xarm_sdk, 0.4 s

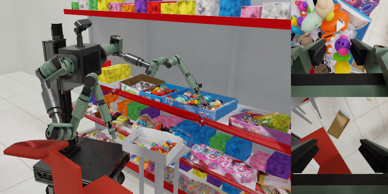R 420 -460 40, 31 0 -95, 59 -78 20, 75. L 798 138 83, 58 -11 -81, 10 -98 20, 46. Camera 1025 -1614 738, -32 88 -34, 94 34 0
right.set_servo_cartesian([419.8, -460.0, 40.3, 168.3, -14.1, 39.8])
right.set_gripper_position(850)
left.set_servo_cartesian([798.2, 137.7, 83.5, 166.4, -33.5, 13.3])
left.set_gripper_position(519)

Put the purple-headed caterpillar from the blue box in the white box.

right.set_servo_cartesian([418.4, -462.6, 40.6, 168.3, -14.2, 39.7])
left.set_servo_cartesian([794.8, 138.8, 106.8, 166.3, -33.5, 13.7])
left.set_gripper_position(468)
